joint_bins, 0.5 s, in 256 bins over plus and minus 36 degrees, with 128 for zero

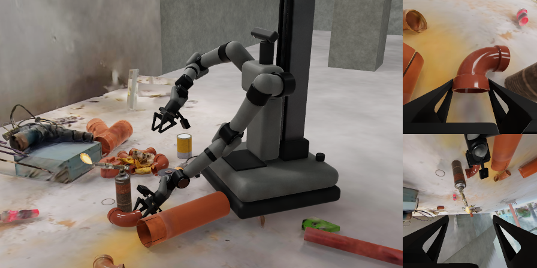R joints -46 62 -57 -137 -75 -14 -55, 450 -55 364, 67 21 -71, -7 97 22, 89. L joints -3 -30 22 -46 -26 -5 12, 578 65 37, 83 15 -54, 22 -97 7, 66. Camera 891 1625 974, -33 -88 -34, -94 35 0

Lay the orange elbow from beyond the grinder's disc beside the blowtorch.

128 128 128 128 128 128 128 254 121 130 132 140 129 123 129 71
